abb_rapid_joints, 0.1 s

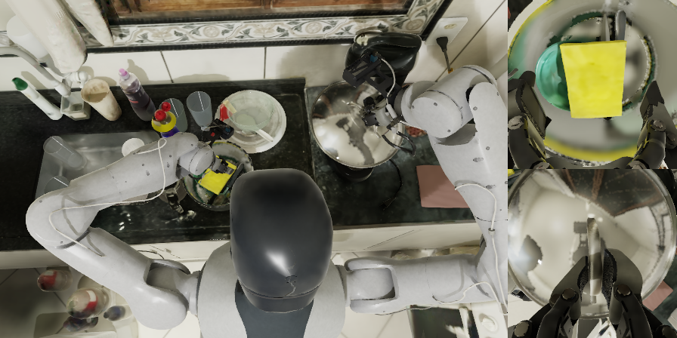R joints 98 -51 -50 -86 53 -5 87, 370 -237 457, 45 22 -87, 57 -82 9, 13. L joints 119 49 -133 -119 -40 18 -46, 391 137 131, 26 -19 -95, -57 -82 0, 96. Camera 1 28 1105, 35 -1 -94, -4 -100 -1
T_ROB_R: MoveAbsJ [98.0,-51.4,-49.6,-86.2,53.1,-5.0,87.1], vmax, fine, tool0;
T_ROB_R: g_MoveTo 13.4;
T_ROB_L: MoveAbsJ [119.1,48.9,-133.4,-118.7,-39.5,17.7,-46.4], vmax, fine, tool0;
T_ROB_L: g_MoveTo 96.0;

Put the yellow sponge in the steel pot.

T_ROB_R: g_MoveTo 0.0;
T_ROB_L: MoveAbsJ [109.9,41.3,-131.9,-120.0,-38.5,15.2,-54.4], vmax, fine, tool0;
T_ROB_L: g_MoveTo 95.7;
